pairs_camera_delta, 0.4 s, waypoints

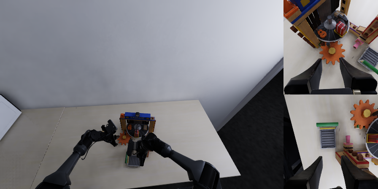R -14 360 741, -23 62 75, 7 -76 65, 36. L -176 274 816, 43 24 87, 64 59 -48, 36. Camera 971, 2 -69 -72

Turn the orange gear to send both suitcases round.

R: position x=+115 y=+30 z=+32 rotation rx=-17.8 ry=-6.3 rz=+12.7 grip=+1 | L: position x=+28 y=+12 z=+68 rotation rx=-0.6 ry=+1.4 rz=-4.0 grip=-1
